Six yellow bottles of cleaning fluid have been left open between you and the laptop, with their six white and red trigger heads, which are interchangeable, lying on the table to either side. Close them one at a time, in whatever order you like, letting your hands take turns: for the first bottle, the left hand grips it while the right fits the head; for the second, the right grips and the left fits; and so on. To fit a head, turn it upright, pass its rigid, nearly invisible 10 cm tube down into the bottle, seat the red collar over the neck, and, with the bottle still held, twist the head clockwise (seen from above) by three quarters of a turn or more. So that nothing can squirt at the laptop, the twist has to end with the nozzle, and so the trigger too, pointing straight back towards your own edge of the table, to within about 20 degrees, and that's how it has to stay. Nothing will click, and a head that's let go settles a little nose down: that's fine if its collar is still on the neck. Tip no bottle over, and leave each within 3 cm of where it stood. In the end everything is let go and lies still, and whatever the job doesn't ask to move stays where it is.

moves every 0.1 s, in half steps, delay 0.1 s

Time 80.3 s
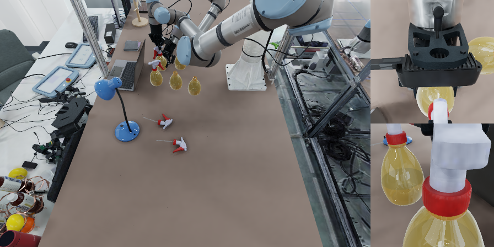C555 R450748552454558433418500557084 L451712554500600500575500434017

L502498504500716500490
L502498504500722500490
L502498504500728500490
L502498502500734500490
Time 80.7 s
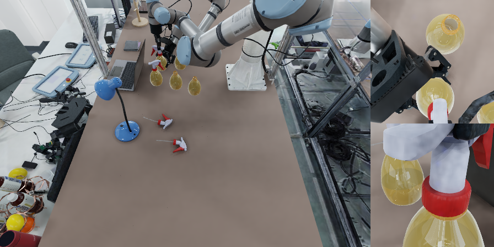C555 R450748552454558433418500557084 L451711555500600500514500401017

L502498502500738500490
L502500500500744500490
L502500500500750500490
L502500500500756500490
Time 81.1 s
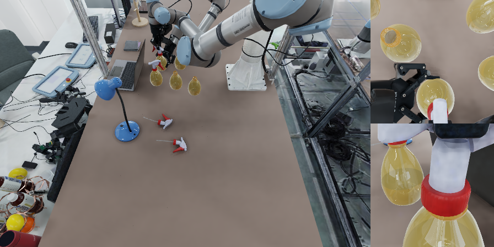C555 R450748552454558433418500557084 L451711555500600500446500416017

L502500500500760500490
L502498498500766500490
L502498498500772500490
L502498498500778500490
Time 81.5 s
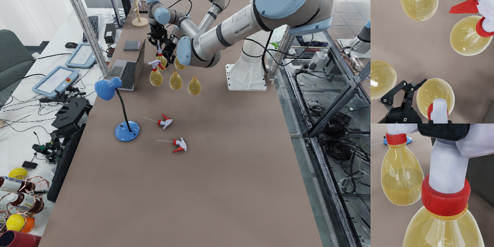C555 R450748552454558433418500557084 L451711555500600500402500480017

L502498498500784500490
L502498498500788500490
L502498498500794500490
L500498498500800500490
